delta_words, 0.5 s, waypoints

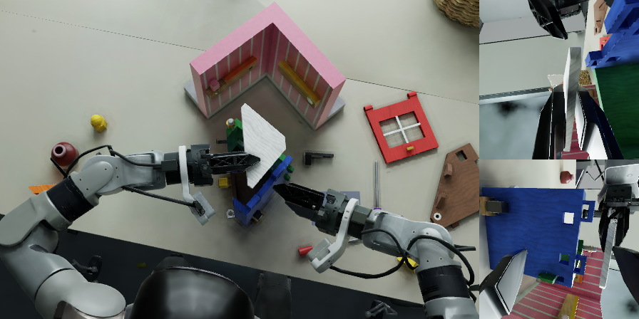R 74 799 148, -88 31 36, -29 -95 11, 82. L 20 757 193, 99 7 11, -8 99 11, 8. Camera 936, 0 97 25, 100 0 0

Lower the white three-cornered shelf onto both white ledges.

R right 0 open 1 L left 3 down 12 near 7 tipnear 6 ccw 1 tipright 5 close 8
